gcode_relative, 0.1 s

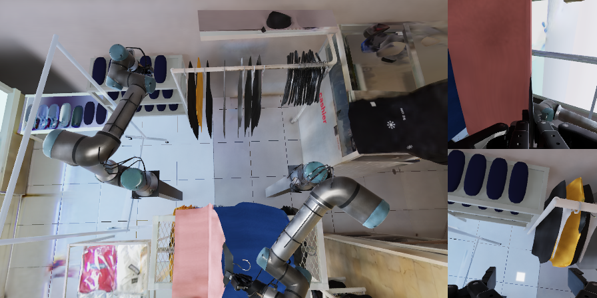R -584 -440 260, -20 6 -98, -14 99 9, 88. L 446 1 354, -37 -79 -48, -1 -52 86, 7. Camera 200 -12 1492, -26 1 -96, 4 100 0

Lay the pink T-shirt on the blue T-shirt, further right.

T2 G91 G1 X0.0 Y4.4 Z-4.1 A0.2 B0.0 C0.0 S0.2
